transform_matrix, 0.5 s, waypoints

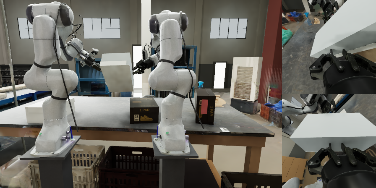R 491 -95 359, -34 84 -42, 71 -6 -70, 44. L 502 133 355, -4 -81 -59, -100 6 -2, 44. Camera -883 -130 437, 98 -2 -19, -2 -100 0
right matrix: 0.617 0.712 -0.335 0.491 0.531 -0.062 0.845 -0.095 0.581 -0.699 -0.417 0.359; gripper: 0.044
left matrix: -0.046 -0.998 -0.036 0.502 -0.590 0.057 -0.805 0.133 0.806 -0.016 -0.592 0.355; gripper: 0.044

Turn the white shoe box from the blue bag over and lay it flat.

right matrix: 0.818 0.201 -0.539 0.554 0.539 0.061 0.840 0.076 0.201 -0.978 -0.059 0.359
left matrix: 0.476 -0.818 -0.321 0.538 -0.569 -0.008 -0.822 0.231 0.670 0.574 -0.470 0.361
